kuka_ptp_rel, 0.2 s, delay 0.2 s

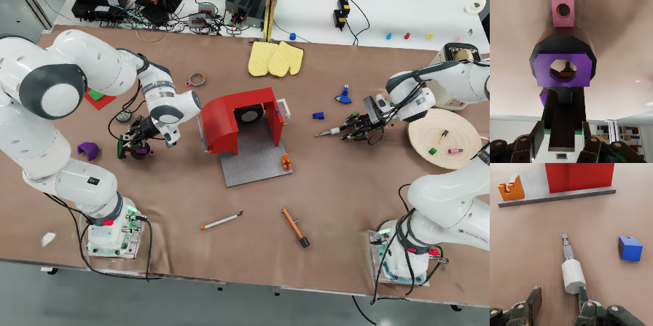R joints -33 34 32 -132 49 135 -145, 441 -349 14, -16 77 -62, 98 19 -2, 42. L joints -13 4 -23 -151 35 101 14, 256 517 126, -21 82 -53, -97 -25 -1, 44. Camera -283 28 1110, 44 3 -90, 9 -100 1

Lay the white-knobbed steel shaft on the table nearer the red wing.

R: PTP_REL {A1 -0.74, A2 0.53, A3 0.63, A4 0.14, A5 -0.56, A6 0.06, A7 0.30}
R: GRIP(42.3)
L: GRIP(44.3)
